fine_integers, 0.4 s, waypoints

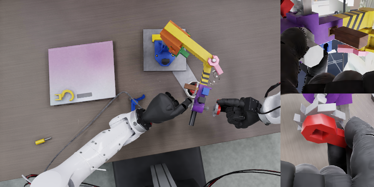R 346 -206 199, 71 59 -39, 63 -28 72, 12, tips 16 -130 191, 16 -156 187, -2 -123 118, 10 -123 107, 23 -120 99. L 363 -105 220, -12 -97 -21, 63 -24 74, 17, tips -17 127 194, -18 153 192, -27 122 116, -12 121 111, 6 120 104. Camera 347 50 1167, 8 -1 -100, -16 -99 0
34637,-20591,19902,17645,18106,16593,1232,1629,-12989,19124,1608,-15649,18720,-250,-12261,11822,1008,-12296,10729,2344,-12036,9895,36280,-10504,22036,17444,5328,-5956,1693,-1672,12654,19434,-1792,15291,19214,-2741,12225,11650,-1182,12061,11140,610,11954,10357

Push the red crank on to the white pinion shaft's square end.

34836,-19596,19804,17695,18152,16565,0,1620,-12988,19127,1601,-15666,18731,-254,-12263,11819,1008,-12296,10729,2353,-12031,9906,36304,-10502,22050,17448,5340,-5943,0,-1707,12673,19428,-1812,15332,19237,-2748,12231,11645,-1182,12062,11140,609,11954,10356
